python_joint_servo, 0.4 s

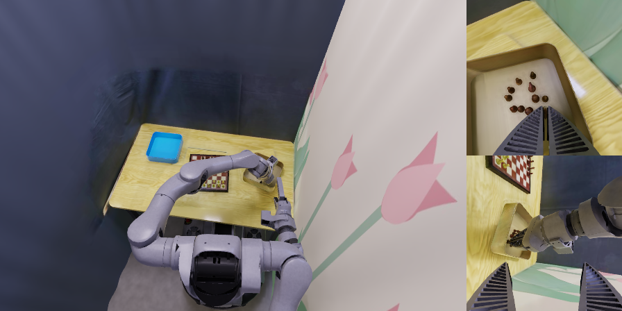R joints -152 16 14 -164 -81 21 25, 369 -254 213, 94 2 -34, 34 2 94, 119. L joints 9 -9 95 -57 -117 46 42, 527 -245 31, 33 -27 -91, -64 -77 0, 5. Camera -187 -29 1333, 55 -1 -83, 2 -100 3
right.servo_j([-2.654, 0.286, 0.252, -2.859, -1.419, 0.373, 0.439])
right.gripper.move(0.119)
left.servo_j([0.153, -0.164, 1.650, -0.990, -2.039, 0.806, 0.729])
left.gripper.move(0.005)

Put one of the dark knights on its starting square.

left.servo_j([0.105, -0.138, 1.600, -1.047, -2.115, 0.846, 0.808])
left.gripper.move(0.000)
